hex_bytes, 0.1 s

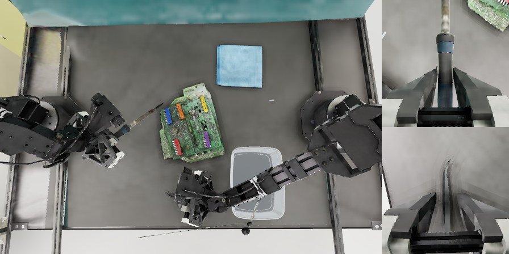R -47 796 -75, -66 75 -5, 25 29 92, 24. L -228 663 98, 23 94 23, 69 0 -72, 18. Camera 813, -2 98 19, 100 2 0

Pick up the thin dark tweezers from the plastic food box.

800800800800800800FFF800800800800800800FFF
